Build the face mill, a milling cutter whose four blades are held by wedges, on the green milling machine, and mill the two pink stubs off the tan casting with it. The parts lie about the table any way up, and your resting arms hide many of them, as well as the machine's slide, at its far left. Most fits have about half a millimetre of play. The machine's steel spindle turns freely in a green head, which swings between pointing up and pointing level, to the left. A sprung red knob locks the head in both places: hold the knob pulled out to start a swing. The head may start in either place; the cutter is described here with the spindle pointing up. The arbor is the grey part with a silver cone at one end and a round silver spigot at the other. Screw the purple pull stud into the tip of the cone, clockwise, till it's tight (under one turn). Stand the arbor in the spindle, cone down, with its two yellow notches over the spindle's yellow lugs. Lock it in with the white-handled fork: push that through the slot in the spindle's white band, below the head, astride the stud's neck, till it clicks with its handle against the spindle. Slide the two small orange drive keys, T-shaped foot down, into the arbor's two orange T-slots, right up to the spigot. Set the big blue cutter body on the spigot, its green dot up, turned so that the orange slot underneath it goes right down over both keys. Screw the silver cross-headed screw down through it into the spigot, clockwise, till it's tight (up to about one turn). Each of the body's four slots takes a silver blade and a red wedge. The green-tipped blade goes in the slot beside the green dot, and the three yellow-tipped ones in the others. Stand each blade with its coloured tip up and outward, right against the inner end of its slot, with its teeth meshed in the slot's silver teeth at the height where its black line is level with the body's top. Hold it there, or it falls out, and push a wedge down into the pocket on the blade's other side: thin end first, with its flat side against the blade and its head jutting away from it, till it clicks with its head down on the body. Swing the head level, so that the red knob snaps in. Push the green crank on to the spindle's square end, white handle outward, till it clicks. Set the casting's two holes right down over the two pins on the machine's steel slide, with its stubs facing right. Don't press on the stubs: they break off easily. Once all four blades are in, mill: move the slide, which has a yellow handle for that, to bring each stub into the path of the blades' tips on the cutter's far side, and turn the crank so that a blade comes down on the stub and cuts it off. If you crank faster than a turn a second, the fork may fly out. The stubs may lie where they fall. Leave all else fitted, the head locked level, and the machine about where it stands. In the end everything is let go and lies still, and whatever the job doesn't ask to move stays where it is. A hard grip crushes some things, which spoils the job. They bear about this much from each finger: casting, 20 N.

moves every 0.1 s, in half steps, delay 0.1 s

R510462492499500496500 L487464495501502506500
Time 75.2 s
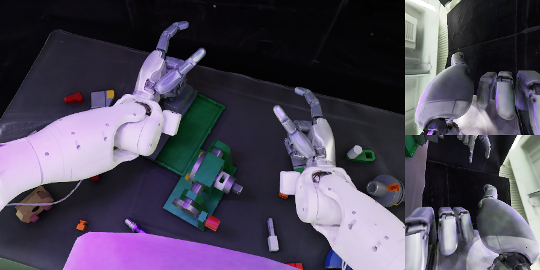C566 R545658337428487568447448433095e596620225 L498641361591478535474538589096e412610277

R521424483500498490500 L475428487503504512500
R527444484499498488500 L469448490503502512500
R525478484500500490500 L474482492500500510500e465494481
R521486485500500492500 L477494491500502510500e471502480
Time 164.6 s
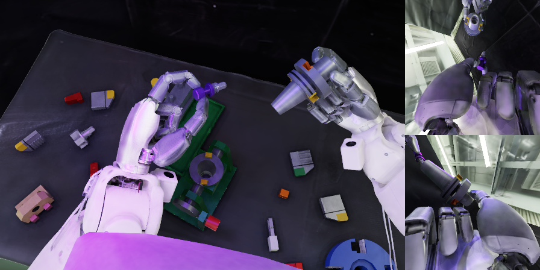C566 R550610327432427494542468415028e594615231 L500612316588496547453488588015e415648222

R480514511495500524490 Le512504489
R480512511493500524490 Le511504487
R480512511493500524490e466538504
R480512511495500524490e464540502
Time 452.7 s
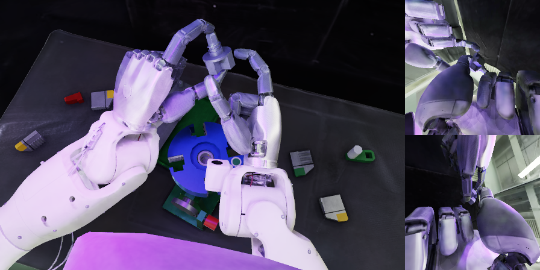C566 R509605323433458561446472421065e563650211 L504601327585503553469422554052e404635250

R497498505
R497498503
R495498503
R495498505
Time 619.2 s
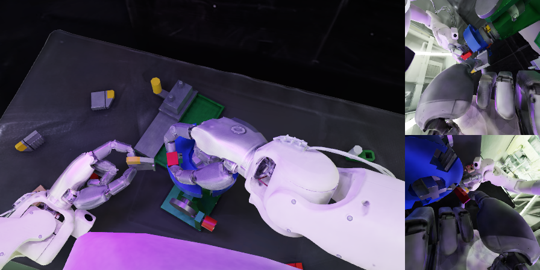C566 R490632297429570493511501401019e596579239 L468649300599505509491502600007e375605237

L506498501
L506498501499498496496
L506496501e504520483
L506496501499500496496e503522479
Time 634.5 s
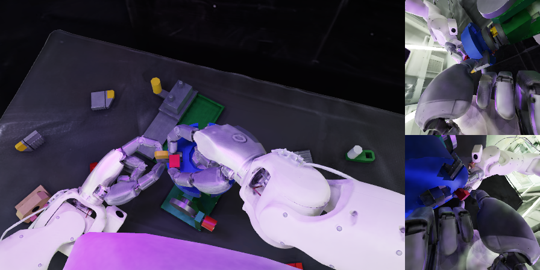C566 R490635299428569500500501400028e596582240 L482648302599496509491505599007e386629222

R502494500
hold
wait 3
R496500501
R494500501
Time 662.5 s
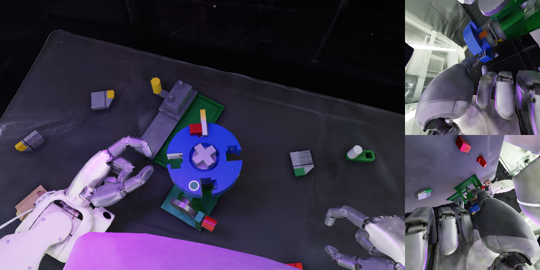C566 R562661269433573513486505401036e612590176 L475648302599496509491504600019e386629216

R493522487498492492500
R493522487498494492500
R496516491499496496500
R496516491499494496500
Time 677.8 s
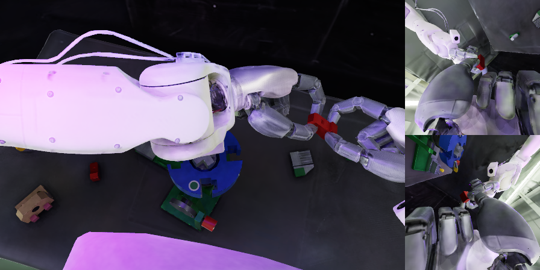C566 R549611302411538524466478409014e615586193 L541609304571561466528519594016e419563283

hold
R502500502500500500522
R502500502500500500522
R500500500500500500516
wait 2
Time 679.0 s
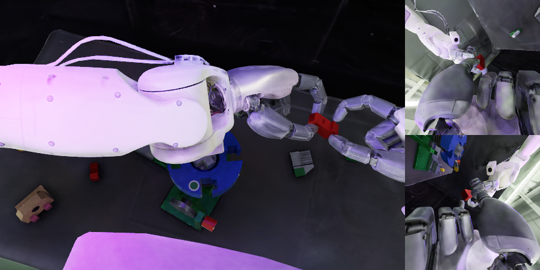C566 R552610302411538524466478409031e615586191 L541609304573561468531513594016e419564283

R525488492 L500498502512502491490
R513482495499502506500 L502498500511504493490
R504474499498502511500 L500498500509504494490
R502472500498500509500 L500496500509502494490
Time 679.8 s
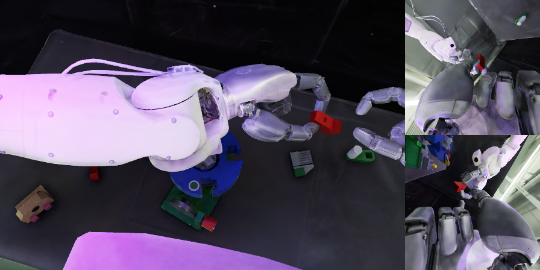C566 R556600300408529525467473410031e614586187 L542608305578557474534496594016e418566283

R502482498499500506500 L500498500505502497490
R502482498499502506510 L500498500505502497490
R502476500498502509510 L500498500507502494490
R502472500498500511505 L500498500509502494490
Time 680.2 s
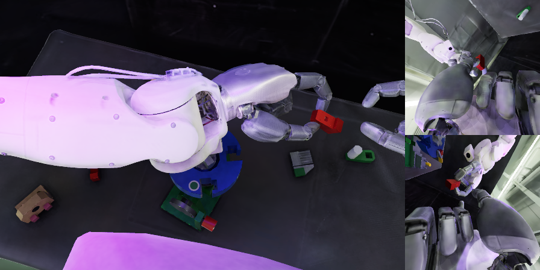C566 R557596300406524525468470410038e614586186 L542607305579556476535490593016e418566283

R502472498498500511500 L500498500509502494490
R502472500496502509500 L500498500507504494490
R500474500496502509500 L500498500507504494490
R500474498498500511500 L500498500509502494490
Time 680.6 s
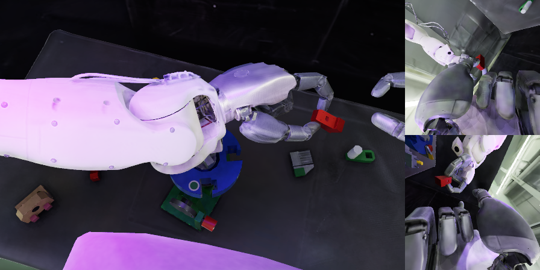C566 R557590300405517526470465411040e614586186 L542607305581554477537483591016e417567284

R502482498499500506500 L500498500507500496490
R502480500499500506500 L500498500505502497490
R502474500498500511500 L500498500507502494490
R502474498498502511500 L500498500509502494490
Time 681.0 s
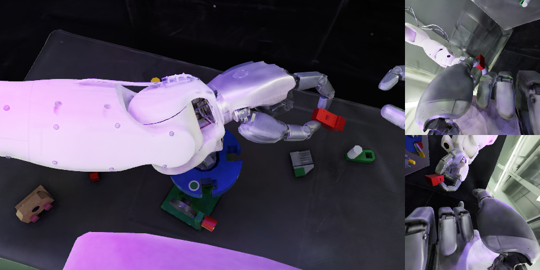C566 R558585300404511526472462412040e614586186 L542606305583552479537477590016e417568284

R500474498498502511500 L502498500509504494490
R502472500498500511500 L502498500509502494490
R502472500498500509500 L500500500509502494490
R500474498498502509500 L500498500509504494490
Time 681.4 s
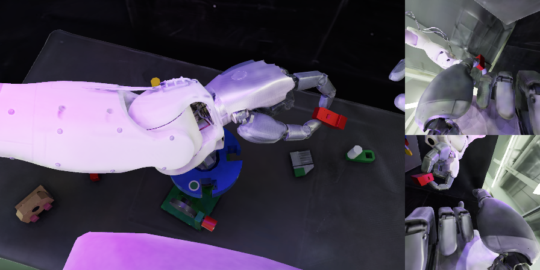C566 R558579300404504527474459413040e614585185 L542606305585549482537469588016e418569284

R502474498497502513500 L502498500511504493490
R504472499496502517500 L502496500512504491490
R504472499496502517500 L502496500514504491490
R502474498496502517500 L502498500514504491490
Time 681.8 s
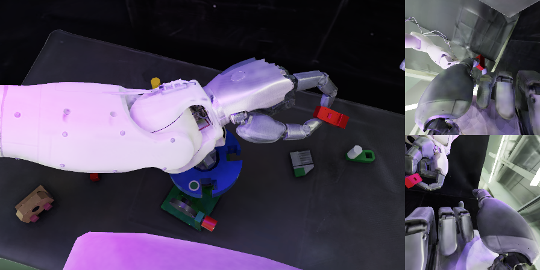C566 R558573299404494528478454414040e614585185 L542605305587546484537459583016e418571285

R502484500498502511500 L502498498509502494490
R504500499496502519500 L502496500516504490490
R505508497493504532500 L502492502527508482490
R503520497494504526500 L502496500521506485490
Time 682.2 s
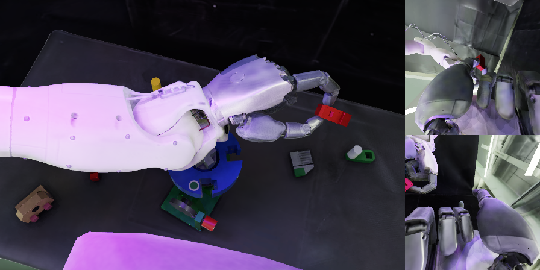C566 R559571299407480530484448416040e614586184 L543604306591540486535446576016e419573285

R502526500497502515500 L500498498512504491490e496530501
R502528500497502513500 L500498498511504493490e492534500
R502528498497502513500 L500500502509502494490
R504528499497500513500 L502498502511502493490
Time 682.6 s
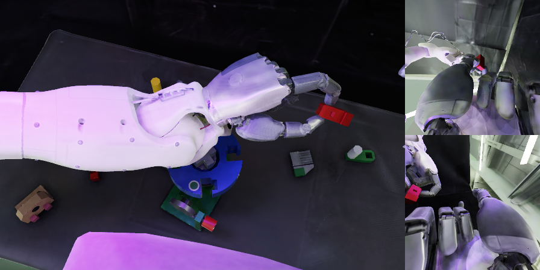C566 R559576299411469533489444418040e614587182 L543603306593535488533436569016e419579286

R502524500498500511500 L502498498509502494490
R500524498498502509500 Le491530498
R500526500498502509500 Le487532497
R502528500498500511500 L497504503
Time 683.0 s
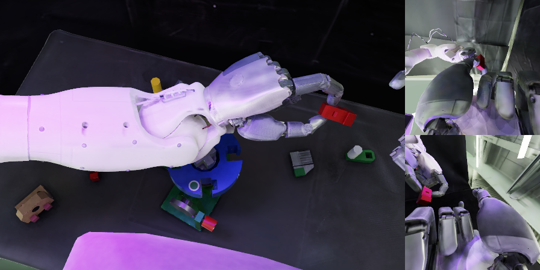C566 R560582299414463534493442419040e614587182 L543603305594532488532431565016e419582286

R502528498498500511500
R502528500498502509500
R500528500498500509500 Le493524497
R500528498498500511500 Le491528496
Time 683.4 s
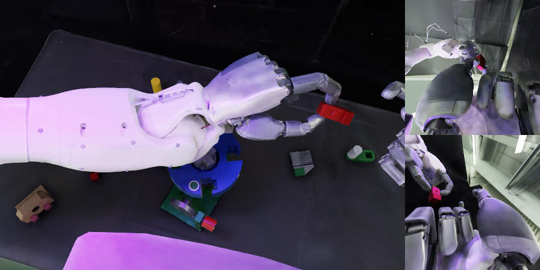C566 R560587299416458535496440420040e614588182 L543603306594532488532431566016e419583286

R500526498498502511500 L498504502
R500526500498500509500
R500528500498500509500
R500528498498502509500
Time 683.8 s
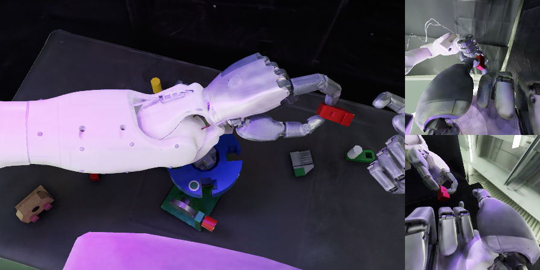C566 R561593298420452536501439421040e614588184 L543603306594532488532431565016e418586285

R500528498496500509500 Le493526495
R500526500498500509500 Le493526495
R500522500498502509500 L498504502
R500520498498500509500
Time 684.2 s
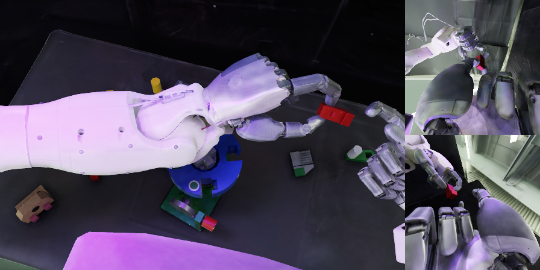C566 R561599298424448538504438422040e614589186 L543604306594532488532432566016e417589285

R500520498499500506500
R500518500499500506500
R500512500
R498510500499500504500 Le495518497
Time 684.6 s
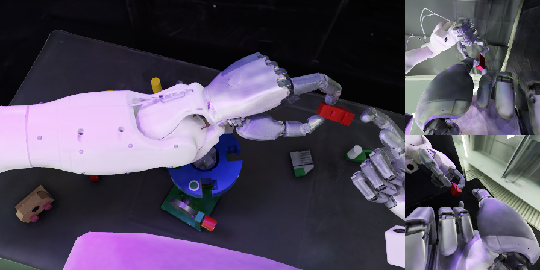C566 R561603298426444539507437422040e614590188 L543603306594532488532431566016e417590285

R497512503499502506500 Le495520495
R495512503499500506500
R494510501499500504500
R496508501499500504500
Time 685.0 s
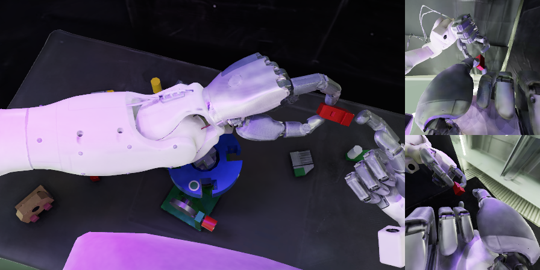C566 R560605299429442539509437423040e614590190 L543603306594532488532431565016e417591284

R497508503
R497506503499500504500
R498506500e500512500
R498506500498500502500e500512498
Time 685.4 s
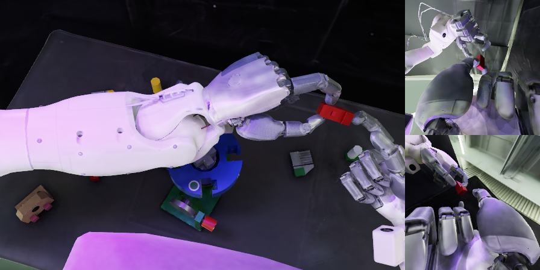C566 R559607299430440540510437423040e614591191 L543603306594532488532431565016e416592284

R498512500497502503500 Le497514497
R496508501499502504500 Le497514497
R496506501
R498506502500500502500
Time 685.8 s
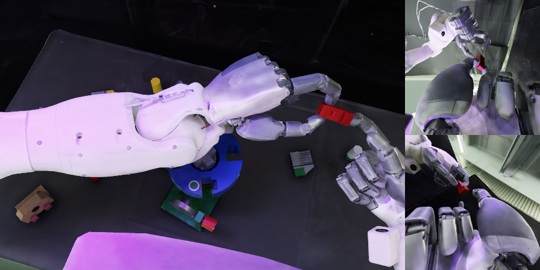C566 R559608299432439541511436424040e614592192 L543603306594532488532431565016e416593284

R498506502499500504500
R496506501
R496506501
R498504500500500502500
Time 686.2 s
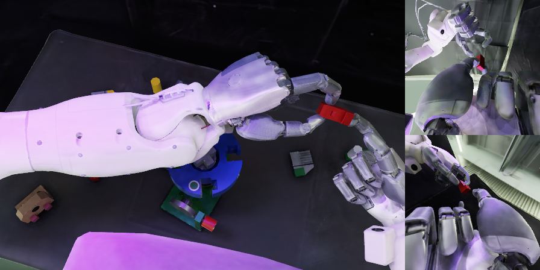C566 R558610300433438541512436424040e614593193 L543603306594532488532431565016e416594284

hold
hold
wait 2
R487488507503498503500
R475476516505496505500
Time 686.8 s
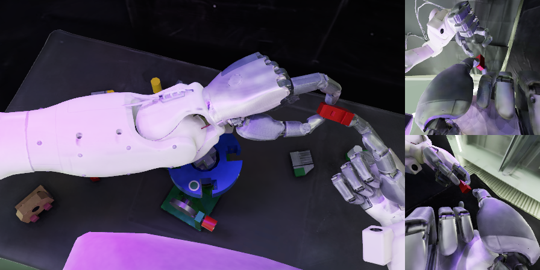C566 R558610300434438541513436424040e614593193 L543603306594532488532431565016e416594284

R475476516
R480480513
R485484507
R491490504
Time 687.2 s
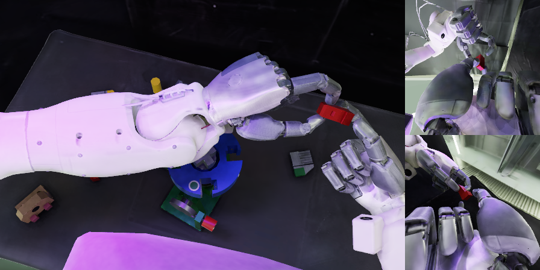C566 R553605303435435539515438423040e614594198 L543603306594532488532431565016e416594284

R495496503500500500460
R498498502500500500460
R500498500500500500484
R500500500500500500484
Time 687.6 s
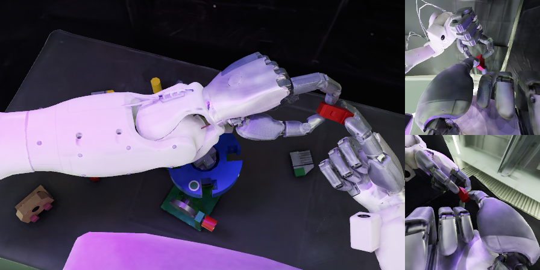C566 R552604304435435539515438423020e614594198 L543603306594532488532431565015e416594284

R500500500500500500484
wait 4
L500500500500500500521
L500500500500500500521
L500500500500500500516
hold
hold
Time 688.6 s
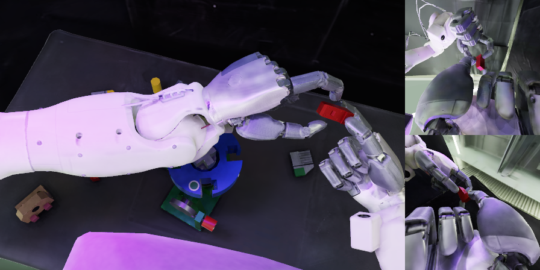C566 R552604304435435539515438423020e614594198 L543603306594532488532431565031e416594284

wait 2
L490496500
L478492503
L472490504
L472490504
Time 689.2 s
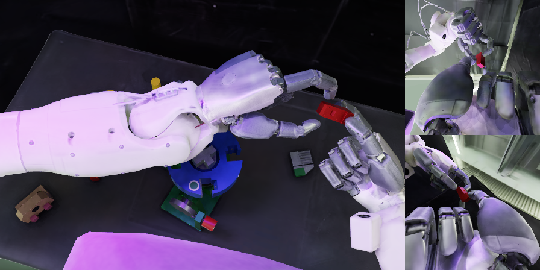C566 R552604304435435539515438423020e614594198 L540602306594532488532432566032e413593283

L474490504
L474500504501500504500
L475510506501500506500
L475512506501500506500
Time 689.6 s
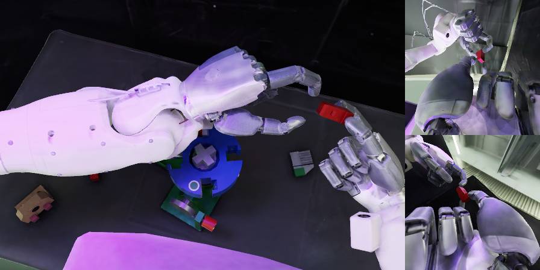C566 R552604304435435539515438423020e614594198 L535602307593534488533432565032e408592281

L476512503502498508500
L474512504502498508500
L475512506501498506500
L476512503501500506500
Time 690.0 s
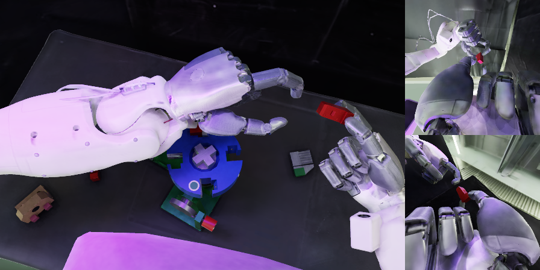C566 R552604304435435539515438423020e614594198 L529604308592539489536433565032e404590279

L478510503502500508500
L477510505502498508540
L475510506501498506540
L474512504501498506526
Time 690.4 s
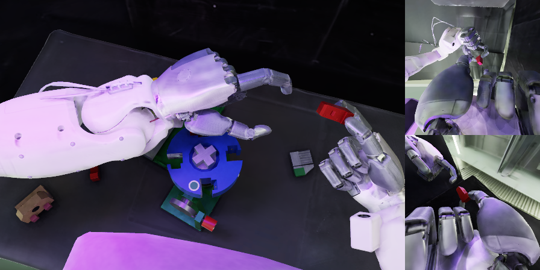C566 R552604304435435539515438423020e614594198 L524607309590543490539434565061e400589276

L476512503502500508510
L477512505502500508500
L474512504501498506500
L474512504501498506500
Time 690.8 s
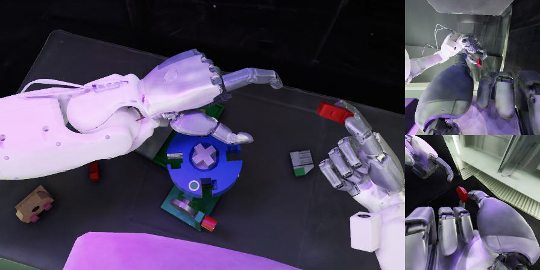C566 R552604304435435539515438423020e614594198 L519609309587548492542436565078e396588274

L478510503502500508500
L478510503502500508500
L476512503501498506500
L474512504501498506500
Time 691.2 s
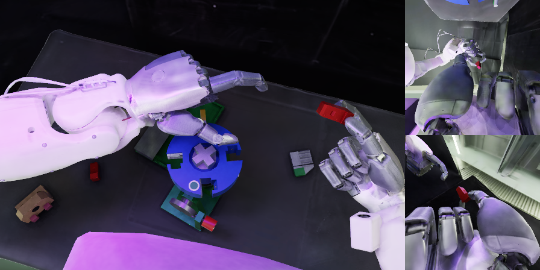C566 R552604304435435539515438423020e614594198 L514612310585553493544438564078e393587271

L474512504502500508500
L476512503502500508500
L476510503501498506500
L475512506501498506500
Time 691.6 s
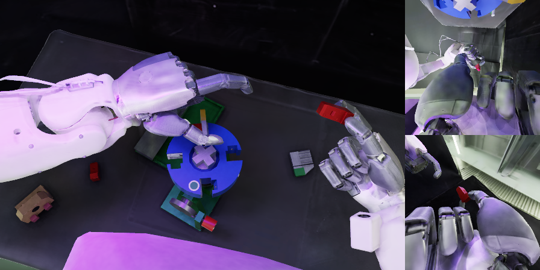C566 R552604304435435539515438423020e614594198 L509614311582557494547440564078e390586268

L477512505502500508500
L478510503502500508500
L476510503501498506500
L474512504501498506500
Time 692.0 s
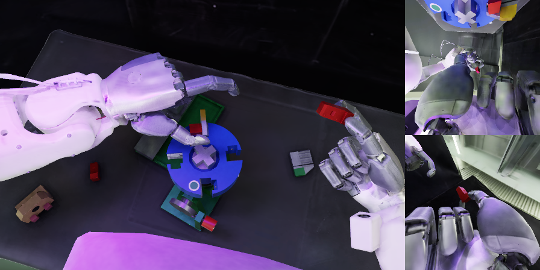C566 R552604304435435539515438423020e614594198 L504617312579561495550441564078e387585266

L474512504502500508500
L476512503502500508500
L476512503501498506500
L474512504501498506500
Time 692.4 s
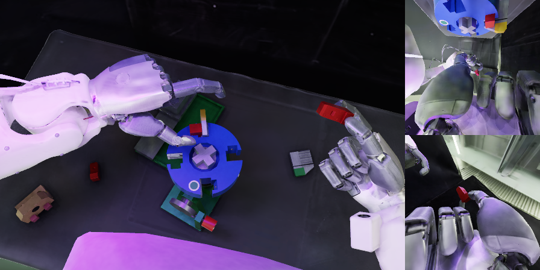C566 R552604304435435539515438423020e614594198 L498619312576565496552444564078e385584263

L477510505502500508500
L479510505502500508500
L476512503501498506500
L474512504501498506500
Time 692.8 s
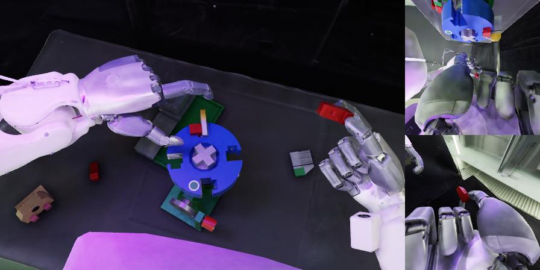C566 R552604304435435539515438423020e614594198 L493622313572569497554446564078e383584261

L476512503502500508500
L476512503502500508500
L474512504501498506500
L474512504501498506500
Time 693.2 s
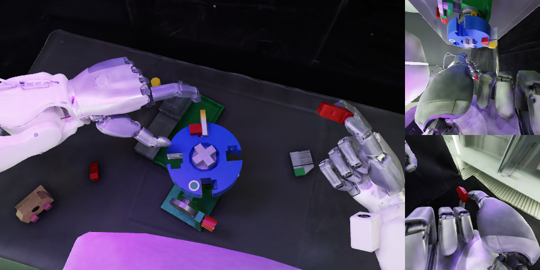C566 R552604304435435539515438423020e614594198 L488624314568573499557448564078e381583258

L478510503502500508500
L479510505502500508500
L474512504501498506500
L474512504501498506500
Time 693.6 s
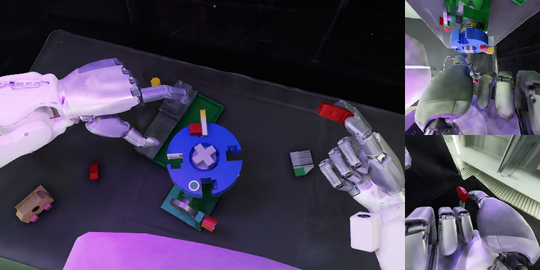C566 R552604304435435539515438423020e614594198 L483627315565576500559450564078e379583256

L476512503502500508500
L476512503502500508500
L474512504501498506500
L474512504501498506500
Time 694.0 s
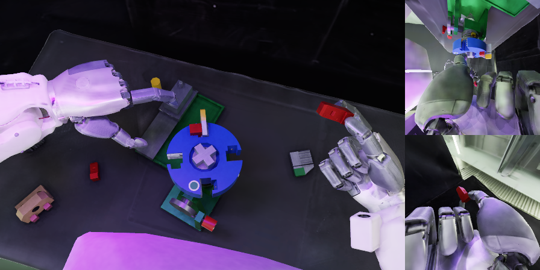C566 R552604304435435539515438423020e614594198 L478629315561580501561453564078e378583253

L476512503502498508500
L479512505502500508500
L477510505501500506500
L476512503501498506500
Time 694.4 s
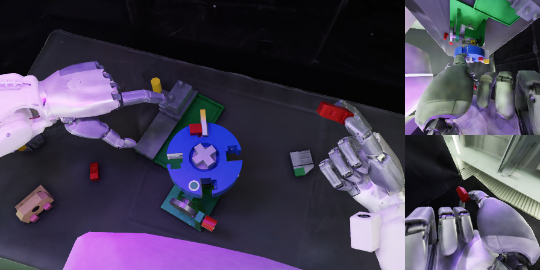C566 R552604304435435539515438423020e614594198 L473632316556582503563455564078e377582251

L474512504502498508500
L474512504500498508500
L476512503500500508500
L476512503502500508500
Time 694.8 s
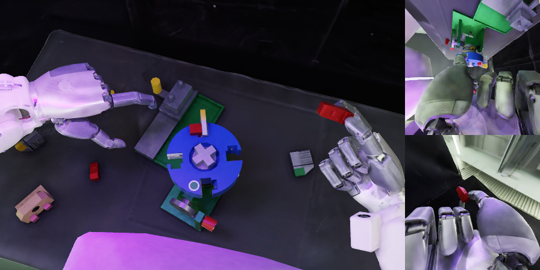C566 R552604304435435539515438423020e614594198 L468634317552586504564458564078e375582249

L476510503
L476510503501498506500
L476512503502498508500
L477512505502498508500
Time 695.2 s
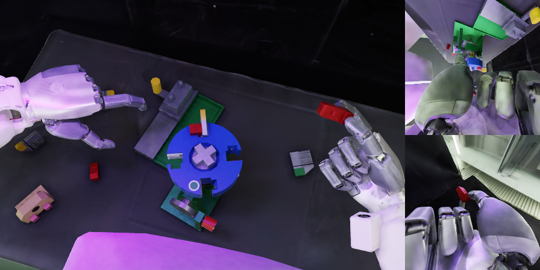C566 R552604304435435539515438423020e614594198 L462637318547588505566461564078e375582247

L474512504501500506500
L474512504501500506500
L476512503502498508500
L476514503502498508500
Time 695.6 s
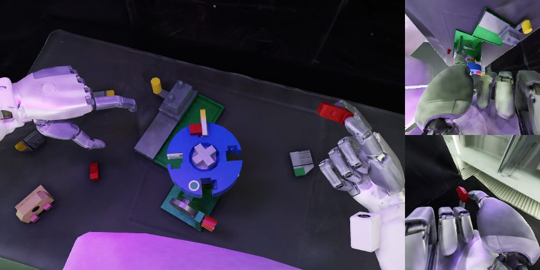C566 R552604304435435539515438423020e614594198 L457639319543590506567464565078e374582246

L478512503501500506500
L478510503499500506500
L476512503502498508500
L474512504502498508500
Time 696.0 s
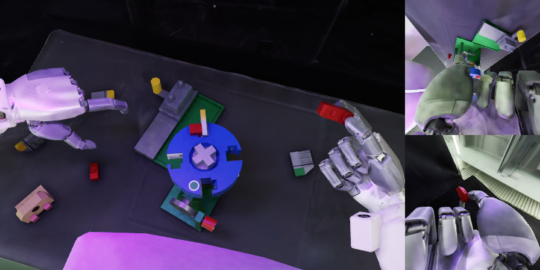C566 R552604304435435539515438423020e614594198 L452642319538592507569467565078e373582244

L475512506501498506500
L474512504501500506500
L476512503502500508500
L476512503502498508500
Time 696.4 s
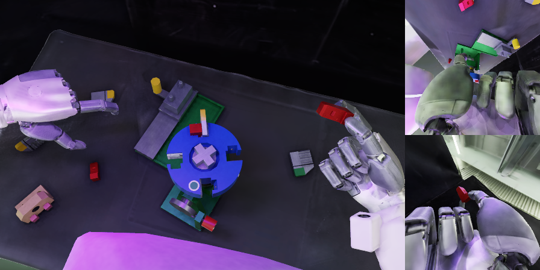C566 R552604304435435539515438423020e614594198 L448644320534594508569469565078e373582243

L476512503499498506500
L476512503499500506500
L476512503501500506500
L476512503502498508500
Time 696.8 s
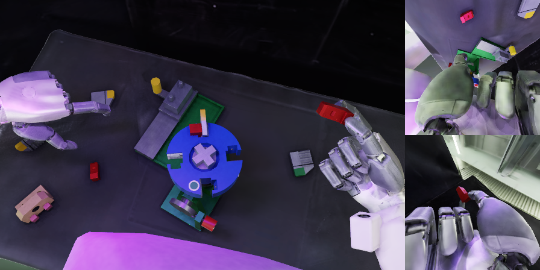C566 R552604304435435539515438423020e614594198 L442647321528595509571473565078e373582242

L476512503502498508500
L474512504501498506500
L474512504501500506500
L476512503502500508500
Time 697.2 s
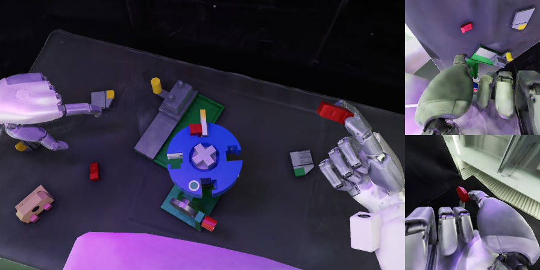C566 R552604304435435539515438423020e614594198 L437649322523597511571476566078e372582241

L478512503502498508500
L476512503501498506500
L474512504501500506500
L476512503500500508500
